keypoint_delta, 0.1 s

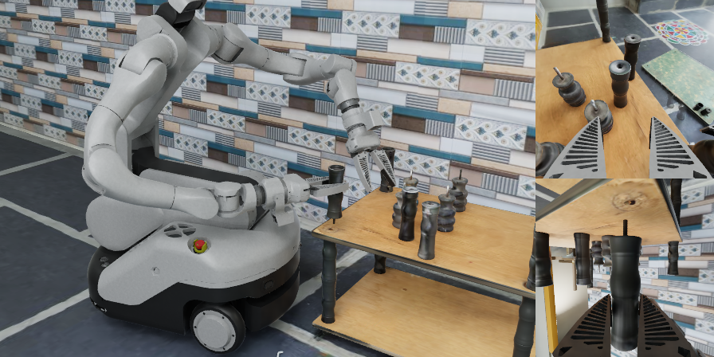R 203 615 1642, 92 0 39, -39 -1 92, 47. L 327 630 1671, 31 76 -57, -86 -3 -51, 80. Base. Camera 1118, 0 34 94, 100 0 0

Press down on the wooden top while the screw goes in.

R500500500483499541518500459 L495511489493486495480490465 B500500500
